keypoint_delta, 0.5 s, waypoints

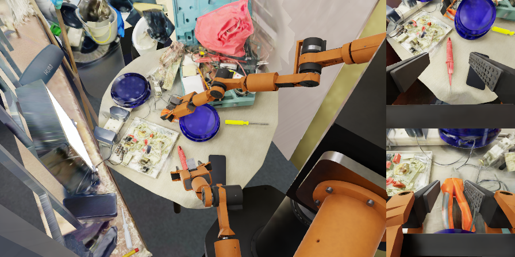R -112 1172 783, -60 76 25, 39 0 92, 46. L -17 1078 495, -16 77 62, 96 -1 27, 70. Camera 1202, 0 86 52, 100 0 0

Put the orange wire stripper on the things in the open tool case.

R475494487502493541498492504 L500502500505502499496501497
